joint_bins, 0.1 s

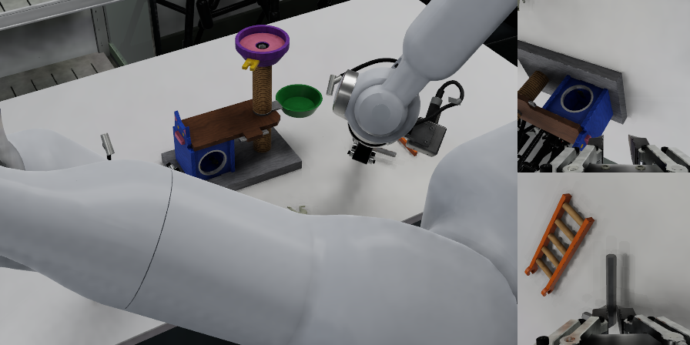R joints 50 73 -114 107 -43 21 -63, 520 -197 18, 53 -39 -75, -40 67 -63, 9. L joints -71 -39 140 -121 41 22 -2, 513 164 110, 70 -46 -55, 20 86 -47, 23. Camera -211 454 807, 64 -39 -66, -52 -85 0

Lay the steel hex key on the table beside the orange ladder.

128 128 129 128 128 128 128 0 122 122 141 132 150 129 123 62
